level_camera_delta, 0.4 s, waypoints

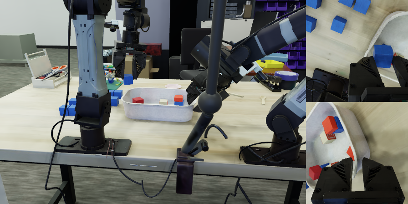R 132 291 731, -25 72 65, 61 64 -47, 16. L -90 213 832, -11 99 -1, 96 11 27, 31. Camera 349, 0 36 93, 100 0 0

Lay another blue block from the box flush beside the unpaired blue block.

R500500500500500500499 L457496487502432496487
